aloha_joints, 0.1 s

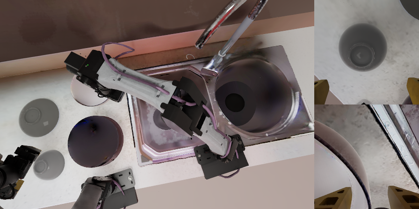R joints 46 133 122 -73 -1 86, 329 116 91, 6 8 -99, -64 -76 -10, 39. L joints 55 77 60 -64 1 5, 143 433 136, 10 12 -99, 77 -64 0, 86. Camera 98 3 699, 22 -7 -97, -29 -96 0
[0.961, 1.345, 1.054, -1.125, 0.012, 0.088, 0.91, 0.805, 2.329, 2.129, -1.270, -0.018, 1.502, 0.42]

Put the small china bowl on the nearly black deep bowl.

[0.961, 1.345, 1.054, -1.125, 0.012, 0.088, 0.90, 0.805, 2.290, 2.109, -1.251, -0.018, 1.495, 0.43]
